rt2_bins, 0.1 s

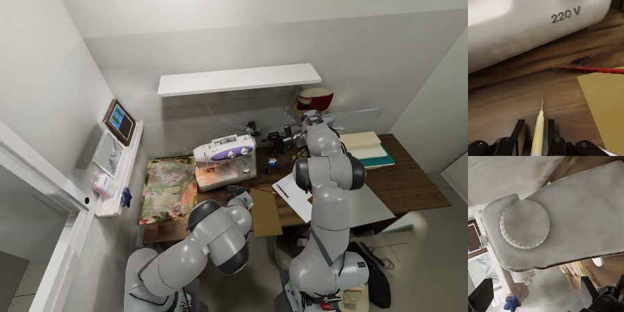R 658 -213 250, 5 94 -35, -33 -31 -89, 88. L 488 -51 16, 65 -12 -75, -24 -97 -5, 26. Camera -127 -2 1159, 63 -3 -77, -8 -100 -3

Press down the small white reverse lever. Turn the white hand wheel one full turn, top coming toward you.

0 130 129 126 132 130 130 0 128 128 128 128 128 128 180
